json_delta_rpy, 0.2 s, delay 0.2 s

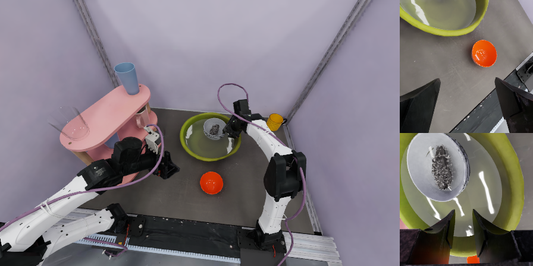R 460 -145 150, 54 15 -83, -34 -86 -38, 28. L 204 103 239, 59 -65 -49, -54 -76 35, 88. Camera -87 -35 827, 62 4 -79, 9 -100 2

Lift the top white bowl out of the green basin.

{"right": {"position": {"x": 5.3, "y": -0.9, "z": -2.0}, "rotation": {"roll": 0.1, "pitch": 0.9, "yaw": -0.6}, "grip": 0.31}}
